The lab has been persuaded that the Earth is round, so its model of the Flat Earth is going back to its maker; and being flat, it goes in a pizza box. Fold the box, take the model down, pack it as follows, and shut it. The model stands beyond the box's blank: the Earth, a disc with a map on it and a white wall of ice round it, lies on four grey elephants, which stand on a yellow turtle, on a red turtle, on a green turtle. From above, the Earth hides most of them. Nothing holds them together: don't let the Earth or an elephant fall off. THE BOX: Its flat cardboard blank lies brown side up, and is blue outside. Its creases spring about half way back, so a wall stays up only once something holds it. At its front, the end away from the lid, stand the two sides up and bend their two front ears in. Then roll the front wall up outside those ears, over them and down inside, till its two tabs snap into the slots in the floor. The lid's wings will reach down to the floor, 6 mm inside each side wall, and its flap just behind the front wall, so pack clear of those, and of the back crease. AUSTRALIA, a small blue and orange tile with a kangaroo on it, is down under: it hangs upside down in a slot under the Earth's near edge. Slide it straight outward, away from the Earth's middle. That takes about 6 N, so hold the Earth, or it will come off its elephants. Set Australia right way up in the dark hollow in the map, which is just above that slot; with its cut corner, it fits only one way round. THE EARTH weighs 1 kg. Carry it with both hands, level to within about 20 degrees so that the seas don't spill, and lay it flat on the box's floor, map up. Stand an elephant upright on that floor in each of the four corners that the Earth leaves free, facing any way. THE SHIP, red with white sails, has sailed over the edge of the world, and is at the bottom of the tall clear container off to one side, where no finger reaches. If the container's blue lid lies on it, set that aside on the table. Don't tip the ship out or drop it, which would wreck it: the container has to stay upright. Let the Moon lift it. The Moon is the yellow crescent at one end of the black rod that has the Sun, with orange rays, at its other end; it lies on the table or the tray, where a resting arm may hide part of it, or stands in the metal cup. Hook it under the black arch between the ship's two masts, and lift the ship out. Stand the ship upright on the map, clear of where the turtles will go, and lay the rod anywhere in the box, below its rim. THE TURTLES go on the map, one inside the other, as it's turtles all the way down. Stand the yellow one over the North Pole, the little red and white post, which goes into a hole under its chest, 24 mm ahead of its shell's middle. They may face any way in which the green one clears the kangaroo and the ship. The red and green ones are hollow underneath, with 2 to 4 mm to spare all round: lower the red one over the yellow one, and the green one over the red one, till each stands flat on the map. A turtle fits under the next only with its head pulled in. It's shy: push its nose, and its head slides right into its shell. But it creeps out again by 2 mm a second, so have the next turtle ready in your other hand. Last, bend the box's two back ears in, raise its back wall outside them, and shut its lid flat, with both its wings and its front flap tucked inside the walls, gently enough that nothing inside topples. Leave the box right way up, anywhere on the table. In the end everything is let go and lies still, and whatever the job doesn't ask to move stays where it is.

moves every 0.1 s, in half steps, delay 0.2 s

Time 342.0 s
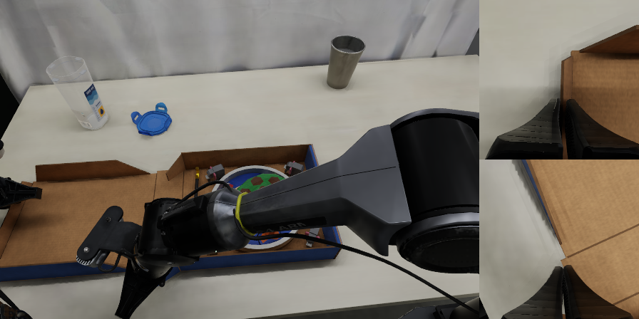C550 R460633296463592514534500594000 L385635333485590541599513507005

R513476555 L510510499
R514474549501500506500 L508510499
R505466535501500508500 L508508499
R494462522501500510500 L508508499
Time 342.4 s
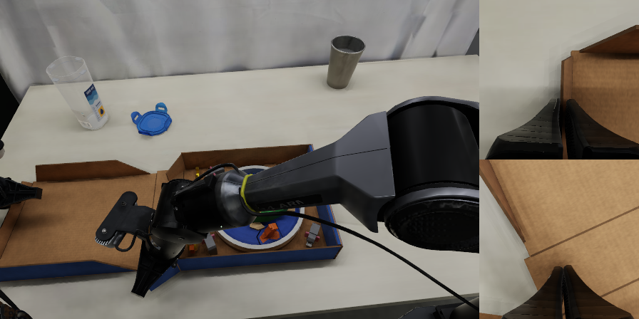C550 R464635304465593514534499594000 L385635333485590541599513507005

R480440502501500510500 L508510499
R467422487501500508500 L508508499
R462400477501498508514 L508508497
R462388473501494508506 L508508497
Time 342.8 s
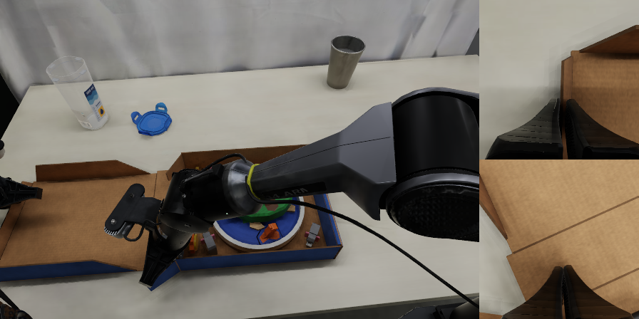C550 R464633306464592514534499594000 L385635333485590541599513507005

R474390480501488510506 L508508499
R483394486499482510500 L508508499
R489392489501474510511 L508508499
R491388489501470510508 L508508499
